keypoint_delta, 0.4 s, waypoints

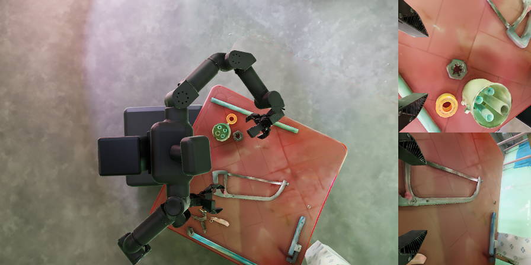R 100 1876 -339, 79 61 -5, -10 5 -99, 108. L 250 1896 36, -31 93 -22, -60 -1 80, 97. Camera 1993, -2 100 1, 100 2 0

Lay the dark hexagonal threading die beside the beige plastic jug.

R500500500500500504499501495 L518487513491501499516499491
